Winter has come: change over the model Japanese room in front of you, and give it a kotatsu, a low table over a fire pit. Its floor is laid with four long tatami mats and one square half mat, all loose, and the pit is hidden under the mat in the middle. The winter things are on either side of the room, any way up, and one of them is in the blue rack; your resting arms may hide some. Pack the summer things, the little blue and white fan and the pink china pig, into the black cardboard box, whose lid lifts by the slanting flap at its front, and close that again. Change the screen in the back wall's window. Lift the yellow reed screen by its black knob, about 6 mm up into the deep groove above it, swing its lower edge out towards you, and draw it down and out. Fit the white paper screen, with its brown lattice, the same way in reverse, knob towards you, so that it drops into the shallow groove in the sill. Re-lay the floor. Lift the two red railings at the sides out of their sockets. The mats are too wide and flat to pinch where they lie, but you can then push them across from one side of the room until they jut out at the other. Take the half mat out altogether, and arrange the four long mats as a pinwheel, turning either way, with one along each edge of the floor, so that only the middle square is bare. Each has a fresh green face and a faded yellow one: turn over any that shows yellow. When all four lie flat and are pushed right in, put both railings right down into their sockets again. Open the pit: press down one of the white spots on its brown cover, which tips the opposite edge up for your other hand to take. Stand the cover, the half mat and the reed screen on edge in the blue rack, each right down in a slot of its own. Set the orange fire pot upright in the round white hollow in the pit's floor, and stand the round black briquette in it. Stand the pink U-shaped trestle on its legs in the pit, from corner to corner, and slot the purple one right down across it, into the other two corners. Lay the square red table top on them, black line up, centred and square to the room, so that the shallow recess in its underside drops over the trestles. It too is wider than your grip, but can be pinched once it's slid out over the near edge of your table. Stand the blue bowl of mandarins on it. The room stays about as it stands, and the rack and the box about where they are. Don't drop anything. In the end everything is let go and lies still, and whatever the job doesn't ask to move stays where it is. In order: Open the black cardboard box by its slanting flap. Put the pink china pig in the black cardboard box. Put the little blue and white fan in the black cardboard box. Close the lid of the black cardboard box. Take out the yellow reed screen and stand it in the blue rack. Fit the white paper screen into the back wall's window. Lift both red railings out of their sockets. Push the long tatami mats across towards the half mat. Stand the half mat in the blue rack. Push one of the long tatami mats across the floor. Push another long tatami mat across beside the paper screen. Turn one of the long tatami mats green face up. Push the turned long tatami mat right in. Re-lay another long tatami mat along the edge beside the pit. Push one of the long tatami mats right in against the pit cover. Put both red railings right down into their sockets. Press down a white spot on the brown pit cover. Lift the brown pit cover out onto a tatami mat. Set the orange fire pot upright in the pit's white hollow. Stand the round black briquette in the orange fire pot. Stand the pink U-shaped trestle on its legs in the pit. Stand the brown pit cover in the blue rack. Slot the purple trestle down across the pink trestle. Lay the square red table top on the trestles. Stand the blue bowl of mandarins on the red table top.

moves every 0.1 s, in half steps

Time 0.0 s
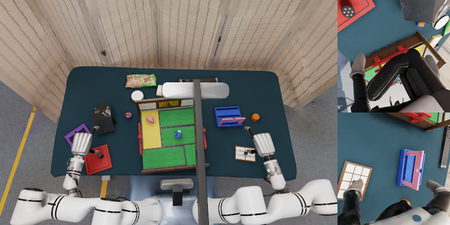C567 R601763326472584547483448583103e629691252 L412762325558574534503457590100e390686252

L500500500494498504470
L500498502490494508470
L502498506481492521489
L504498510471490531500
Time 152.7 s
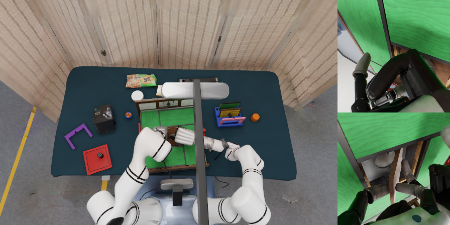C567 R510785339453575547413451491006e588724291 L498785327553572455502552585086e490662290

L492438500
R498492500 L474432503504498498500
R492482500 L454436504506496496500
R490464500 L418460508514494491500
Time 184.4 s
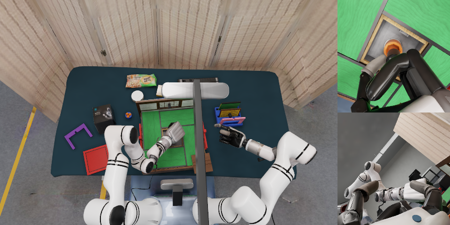C567 R561744333411457516477572566054e610677291 L507781339498600503581500559026e461684307

L498530498
L498532498
L498530496
L500526494
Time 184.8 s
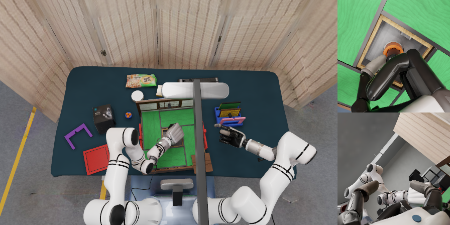C567 R561744333411457516477572566054e610677291 L507787339498600503581500559026e461689306

L500526496
L500528496
L500518496
L502508496
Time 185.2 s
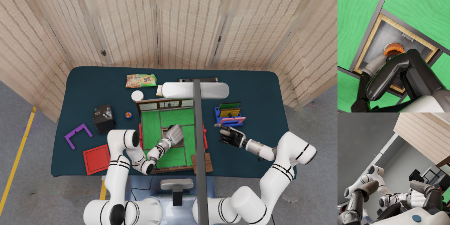C567 R561744333411457516477572566054e610677291 L506791339498600503581500559026e461693306

L502502498
L502502496
L502502496
L502502496
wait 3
R500500500500500500471 L500500498502500498517
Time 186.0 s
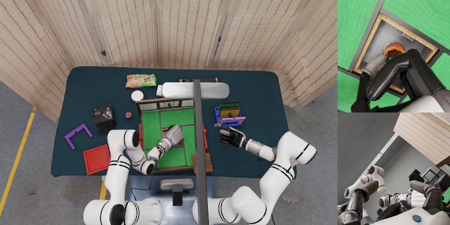C567 R561744333411457516477572566049e610677291 L507791339498600503581500559026e461693306

R500500500500500500471 L500498498502500498517
R500500500500500500489 L498498500500500500512
hold
R504504502502498494500 L500486502
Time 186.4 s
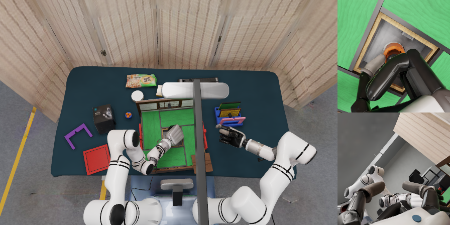C567 R561744333411457516477572566029e610677292 L507791338498600503581500559031e460693306

R508506506505494488500 L500474500
R515516515513490473500 L468452501503490488500
R521522521518486461500 L436438497503478476500
R527526527520484455500 L400442498501468468500
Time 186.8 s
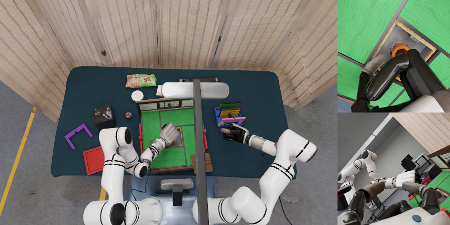C567 R565748337403477505487568572029e608673293 L498781337510599504574490566031e452690306

R527526527522482453500 L388446495502464462500
R527528527522482451500 L378448495502460462500
R527526529522484451500 L380446493502460460500
R527524529522484453500 L378458493502460460500
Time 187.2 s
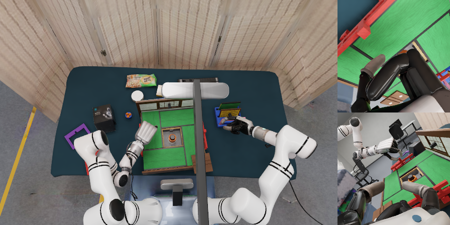C567 R571754342401513490499557582029e604666294 L475770336537592511547471583031e430693302

R525526527520484453500 L374472492502460460500
R527526529520484453500 L382502493501464466500
R527526529522486455500 L392524497505470472500
R525526529522486455500 L430528497503482482500e450536450
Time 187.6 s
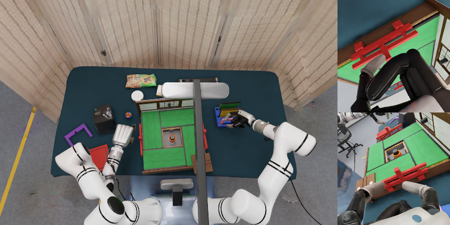C567 R577760348415550483506541591029e600661295 L454771335554581523519462590031e415699292

R523524529520486455500 L458524496502490492500e470524465
R523522531522486455500 L484510499502496496500
R523524529522486457500 L494502498
R521524529520488457500
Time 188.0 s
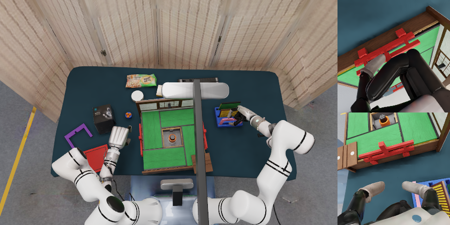C567 R582765353437576483505525597029e598658295 L450773335556579525515461591031e411702288

R519526527520488457500
R521526527520488459500
R523526527522488459500
R521530527522486457500
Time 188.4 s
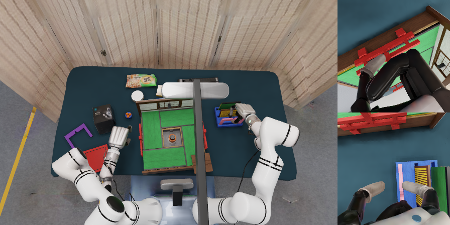C567 R588771359474596493497506600029e589662301 L450773334556579525515461591031e411702288

R519536525522486459500
R509536514513494477500e485546519
R500534504e504534508
R502518500
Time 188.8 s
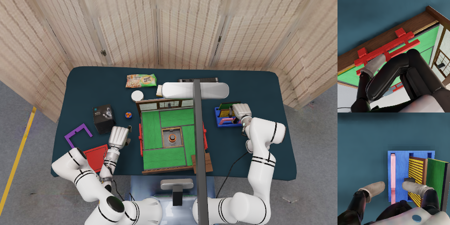C567 R590778362488599500493499600029e585670305 L450773334556579525515460591031e411702288

R502508498
hold
hold
hold
R500508500
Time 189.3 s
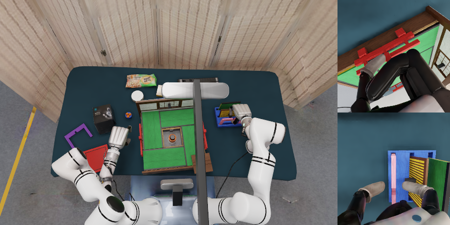C567 R590778362488599500493499600029e585672306 L450773334556579525515460591031e411702288

R500516500
R500528498
R500536498
R500532498
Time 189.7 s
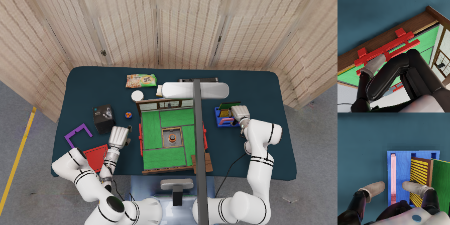C567 R590783362488599500493499600029e586676306 L450773334556579525515460591031e411702288

R500520498
R500508500
hold
hold
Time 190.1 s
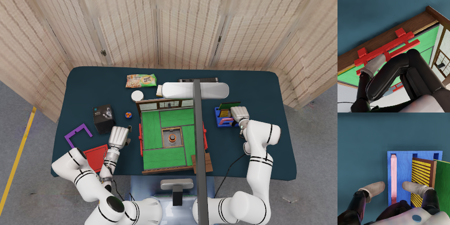C567 R589786362488599500493499600029e586678307 L450773334556579525515460591031e411702288

hold
hold
R500500500500500500472
R500500500500498500472
hold
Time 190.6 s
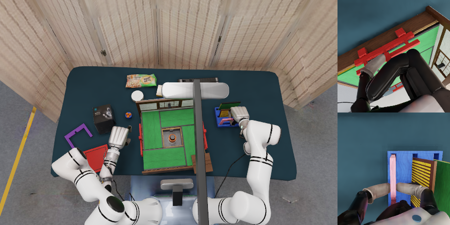C567 R590786362488599500493499600007e586678307 L450773334556579525515460591031e411702288

hold
hold
R500488500
R500476500
R498450502
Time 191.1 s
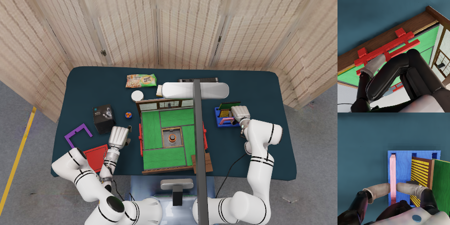C567 R590782362488599500493499600007e586674306 L450773334556579525515460591031e411702288

R494432502
R466416501502488500498
R438410495502480500498
R412422490502474500498
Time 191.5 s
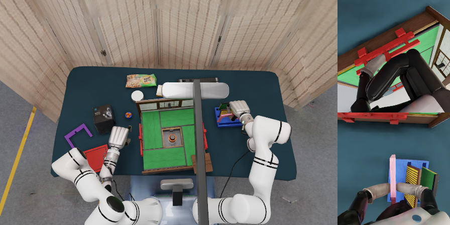C567 R581766361488599500484498599007e583660303 L450773334556579525515460591031e411702288

R401438482502472500498
R393460471502472500498
R389470469502472500498
R385482467500472502498e472478493
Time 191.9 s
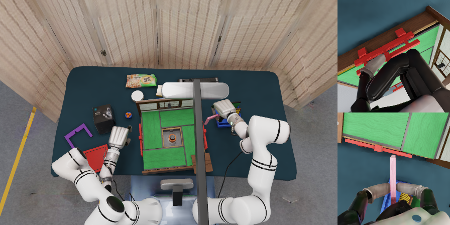C567 R559758355489599498464498593007e576651300 L450773334556579525515460591031e411702288

R385488465500472502498e470486497
R386498459498472502498
R384504457498472500498
R386508455498470500498
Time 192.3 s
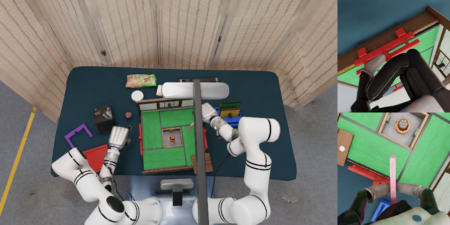C567 R536758347489599495446498584007e568650300 L450773334556579525515460591031e411702288

R388510453498470500498
R390514453498470500498
R388516453498468500498
R398524457498470498498
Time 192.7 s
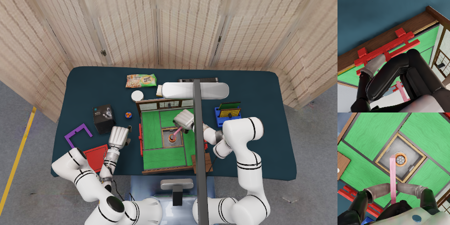C567 R514761338491599492429499570007e558653301 L450773334556579525515460591031e411702288

R406532462498472498498e460528508
R447534476498484500498e479532511
R484530491
R502520498
